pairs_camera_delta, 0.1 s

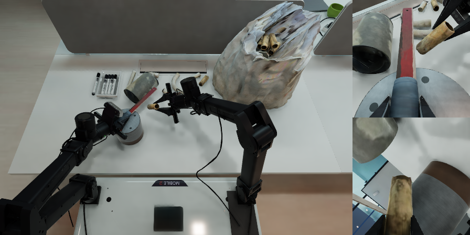R -84 -49 909, -88 12 45, 22 96 18, 23. L -213 -1 863, 54 -41 73, 79 56 -27, 26. Camera 879, 1 -51 -86

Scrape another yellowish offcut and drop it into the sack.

R: position x=-8 y=-9 z=-4 rotation rx=-17.2 ry=-0.1 rz=+21.7 grip=-23 | L: position x=+3 y=+12 z=+5 rotation rx=-2.5 ry=+1.2 rz=+0.9 grip=-26
